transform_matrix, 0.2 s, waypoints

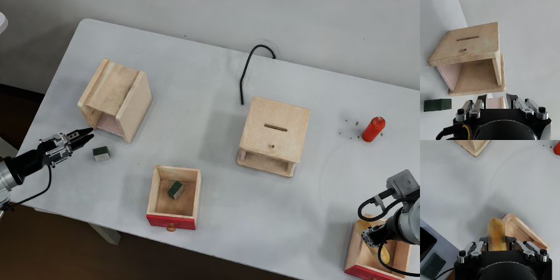R 389 -324 138, 10 9 -99, 62 -79 -1, 32. L 470 344 135, 73 -67 -13, 2 -17 98, 37. Camera 109 -39 1094, 39 10 -91, 24 -97 0
right matrix: 0.779 0.619 0.099 0.389 0.612 -0.786 0.088 -0.324 0.132 -0.008 -0.991 0.138; gripper: 0.032
left matrix: 0.682 0.022 0.731 0.470 0.723 -0.173 -0.669 0.344 0.112 0.985 -0.133 0.135; gripper: 0.037

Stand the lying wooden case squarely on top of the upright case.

right matrix: 0.788 0.607 0.102 0.392 0.602 -0.794 0.085 -0.343 0.133 -0.005 -0.991 0.136; gripper: 0.000
left matrix: 0.648 0.010 0.761 0.479 0.759 -0.085 -0.645 0.359 0.058 0.996 -0.062 0.135; gripper: 0.038
